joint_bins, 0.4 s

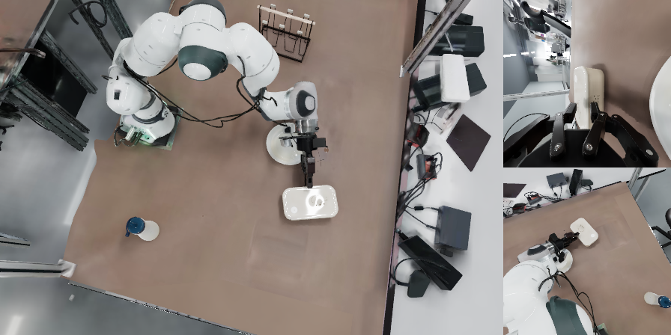R joints 11 40 -3 -109 -82 117 -125, 649 -124 75, 27 -87 -42, -12 41 -91, 30. Camera 521 -478 1229, -7 30 -95, 97 24 0

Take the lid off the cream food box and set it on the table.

128 128 127 128 127 129 128 121
